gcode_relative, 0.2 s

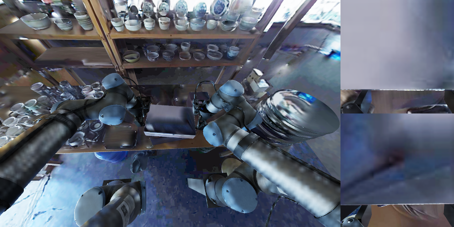R 366 -186 187, 3 26 -97, 99 -10 0, 88. L 397 125 187, -3 -26 -96, -100 9 0, 88. Camera 81 6 760, 52 -6 -85, -5 -100 3

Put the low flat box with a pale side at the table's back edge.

T1 G91 G1 X0.0 Y0.0 Z8.0
T2 G91 G1 X-0.2 Y-0.2 Z7.3
